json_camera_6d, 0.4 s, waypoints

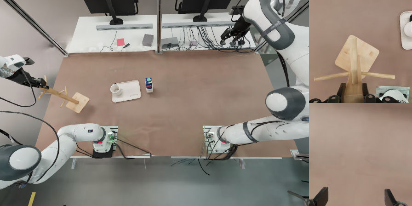R 498 -411 724, -3 27 96, 98 -16 8, 85. L -722 -101 693, 2 33 94, 100 -8 1, 26. Camera 1055, -2 -32 -95
{"right": {"position": [0.498, -0.411, 0.724], "rotation": [-0.175, -0.949, 0.262, 0.984, -0.161, 0.076], "gripper": 0.085}, "left": {"position": [-0.722, -0.101, 0.693], "rotation": [-0.082, -0.940, 0.330, 0.996, -0.083, 0.009], "gripper": 0.026}}

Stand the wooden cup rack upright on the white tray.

{"right": {"position": [0.498, -0.411, 0.724], "rotation": [-0.175, -0.949, 0.262, 0.984, -0.161, 0.076], "gripper": 0.085}, "left": {"position": [-0.575, -0.158, 0.711], "rotation": [0.215, -0.924, 0.316, 0.976, 0.197, -0.088], "gripper": 0.000}}
